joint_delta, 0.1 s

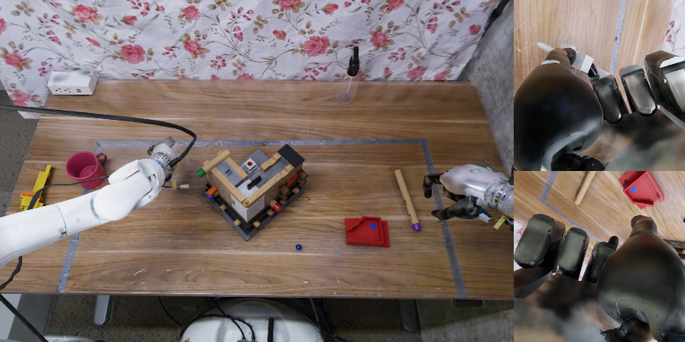R joints -76 -66 37 -110 -9 18 56, 468 -383 272, -3 26 -97, -99 -11 0, 30, tips 1 -151 239, 2 -190 240, 9 -150 145, 31 -152 139, 49 -153 126. L joints -31 58 115 -107 43 16 -33, 617 256 107, 11 50 -86, 95 -31 -6, 17, tips -30 158 223, -30 186 222, -17 159 128, 3 163 122, 21 171 111. Camera 109 -12 1041, 49 1 -87, 2 -100 0

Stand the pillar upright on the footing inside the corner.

R500500500500500500500502t500500500i500501500m500500500 L530535504407532588437483t500500500
